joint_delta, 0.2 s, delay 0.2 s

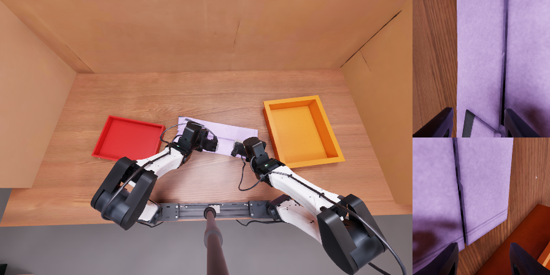R joints 27 75 23 -2 26 -61, 285 -194 60, 66 -16 -73, 72 -14 68, 39. L joints -30 98 39 14 6 77, 340 29 60, 55 -45 -70, -72 17 -67, 40. Camera 63 32 796, 33 -1 -94, -2 -100 0

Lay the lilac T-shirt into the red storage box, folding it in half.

R496479620310506636501 L515431563333475418501
